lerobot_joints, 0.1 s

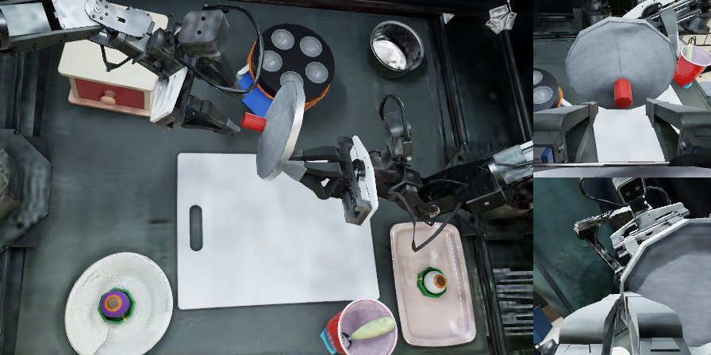R joints 15 3 41 33 -58 8, -32 28 252, 21 97 12, 85 -12 -51, 2. L joints 28 -23 42 -67 41 80, 50 96 236, -27 -83 -48, -96 25 12, 48. Camera -249 213 854, 30 -24 -92, -7 -97 23
{"right_j1.pos": 15.1, "right_j2.pos": 3.2, "right_j3.pos": 40.9, "right_j4.pos": 33.1, "right_j5.pos": -58.3, "right_j6.pos": 7.9, "right_grip.pos": 4, "left_j1.pos": 28.2, "left_j2.pos": -22.7, "left_j3.pos": 42.1, "left_j4.pos": -67.1, "left_j5.pos": 41.5, "left_j6.pos": 79.5, "left_grip.pos": 72}

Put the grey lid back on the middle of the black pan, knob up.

{"right_j1.pos": 15.1, "right_j2.pos": 3.2, "right_j3.pos": 40.9, "right_j4.pos": 33.0, "right_j5.pos": -58.4, "right_j6.pos": 7.6, "right_grip.pos": 0, "left_j1.pos": 26.3, "left_j2.pos": -21.1, "left_j3.pos": 41.3, "left_j4.pos": -66.3, "left_j5.pos": 39.3, "left_j6.pos": 78.1, "left_grip.pos": 71}
